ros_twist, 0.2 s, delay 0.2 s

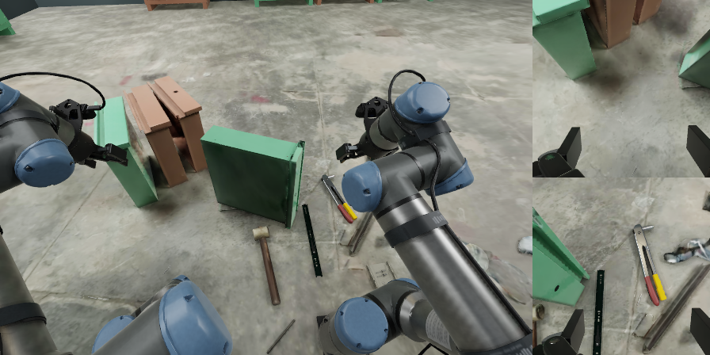R 381 -358 424, 48 0 -88, 1 -100 1, 88. L 403 355 439, 43 -6 -90, -4 -100 5, 88. Camera -121 -63 912, 68 -4 -74, -7 -100 -1

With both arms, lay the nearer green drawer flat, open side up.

right_twist: {linear: {x: 0.000, y: 0.000, z: 0.000}, angular: {x: 0.00, y: 0.00, z: 0.00}}
right_gripper: {position: 0.088}
left_twist: {linear: {x: 0.199, y: -0.065, z: 0.086}, angular: {x: 0.00, y: 0.33, z: -0.25}}
left_gripper: {position: 0.088}
